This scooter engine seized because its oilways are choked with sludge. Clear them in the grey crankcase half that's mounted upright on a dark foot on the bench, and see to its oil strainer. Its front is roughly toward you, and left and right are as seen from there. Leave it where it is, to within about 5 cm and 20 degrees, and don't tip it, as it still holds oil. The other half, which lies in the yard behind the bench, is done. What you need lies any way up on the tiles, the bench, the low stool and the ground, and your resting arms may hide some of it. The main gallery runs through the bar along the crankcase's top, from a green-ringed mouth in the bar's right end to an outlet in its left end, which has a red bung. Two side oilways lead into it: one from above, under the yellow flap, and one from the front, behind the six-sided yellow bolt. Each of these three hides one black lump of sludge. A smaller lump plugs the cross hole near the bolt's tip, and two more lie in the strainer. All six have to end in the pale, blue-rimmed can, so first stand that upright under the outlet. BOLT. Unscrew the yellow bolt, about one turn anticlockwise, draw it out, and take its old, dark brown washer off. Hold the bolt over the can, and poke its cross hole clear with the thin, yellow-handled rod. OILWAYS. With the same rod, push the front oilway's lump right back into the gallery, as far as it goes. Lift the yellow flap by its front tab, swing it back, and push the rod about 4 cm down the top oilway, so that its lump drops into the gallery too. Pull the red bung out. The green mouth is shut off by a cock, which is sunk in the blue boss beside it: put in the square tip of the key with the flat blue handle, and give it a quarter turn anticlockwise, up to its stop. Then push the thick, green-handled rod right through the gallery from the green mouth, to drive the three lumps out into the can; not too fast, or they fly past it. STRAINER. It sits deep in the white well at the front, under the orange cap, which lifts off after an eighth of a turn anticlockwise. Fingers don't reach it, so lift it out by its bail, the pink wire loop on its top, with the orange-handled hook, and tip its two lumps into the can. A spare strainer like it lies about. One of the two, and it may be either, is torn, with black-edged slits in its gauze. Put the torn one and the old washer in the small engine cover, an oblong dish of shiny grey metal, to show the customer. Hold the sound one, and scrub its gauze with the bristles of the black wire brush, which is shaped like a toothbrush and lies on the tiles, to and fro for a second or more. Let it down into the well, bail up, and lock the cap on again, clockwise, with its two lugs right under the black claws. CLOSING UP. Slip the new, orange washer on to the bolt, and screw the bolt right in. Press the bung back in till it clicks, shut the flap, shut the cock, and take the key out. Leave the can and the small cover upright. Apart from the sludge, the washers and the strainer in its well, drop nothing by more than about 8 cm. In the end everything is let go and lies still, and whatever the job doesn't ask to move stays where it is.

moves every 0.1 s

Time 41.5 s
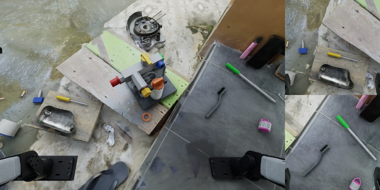C567 R598569304499588547600500502098 L401568303500588547600499502098

R492501502504501504500 L494504499500496499500
R485501505508502507500 L489509498500491498500
R465507501513502515500 L475523492499481496500
R449509498518503521500 L464531487499472494500
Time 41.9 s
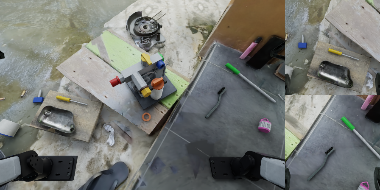C567 R593573304494586551600507501098 L396574300498590543599496513098

R438512494520504525500 L454537482498466493500
R435510494522506528500 L451538482499463493500
R436509498523508530460 L450540483498462493500
R438508499523510531460 L450542482498462493500
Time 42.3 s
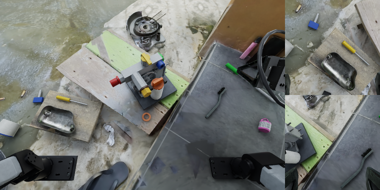C567 R574581297476574563596527504080 L383588293492594534589491545098

R439506501524512532471 L449541482498462493500
R441502503524514534491 L448544482497461493500
R442497502524515537495 L448547482496461493500
R443492502524516541500 L448549481496461493500
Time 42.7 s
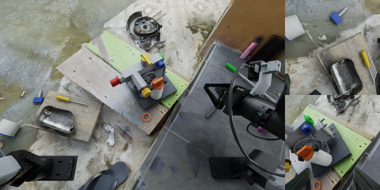C567 R548592290456551574584553513051 L366605284489597523558488581098

R444483499525516546500 L448548479496461494500
R445475497525515550500 L448548478495460494500
R447476494522514551500 L449548478494460493500
R448479491519512551500 L450549477494460493500
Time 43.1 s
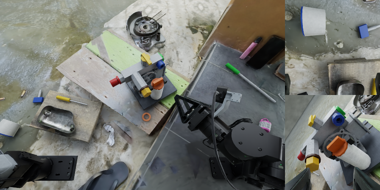C567 R528599285447524581565573521051 L351622276492599510520491598098

R445499491516508540500 L454547476494462492500
R439519489514504530500 L455542477494465493500
R449520497511503522500 L462528484495472496500
R462515505508502516500 L470519489496479499500
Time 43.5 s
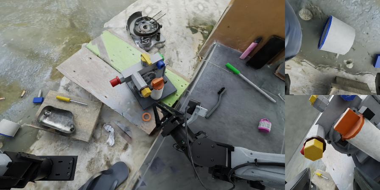C567 R512613283447514584559577525051 L339637269500600502487498599098

R478493507507503516500 L483507495498487500500
R490465507507503519500 L491501497499492500500
R497466504506502515500 L495499497499495500500
R501481503504502507500 L497499497499497500500
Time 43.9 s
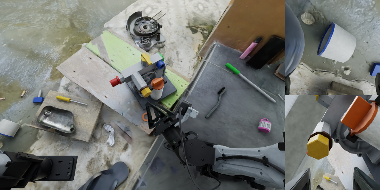C567 R508610284446504584549583527051 L336638269499600502480498598098

R501488502503502503500 L497499497
R501492502502502502500 L497499497
R501493502 L498499497
R500495501 L499500498
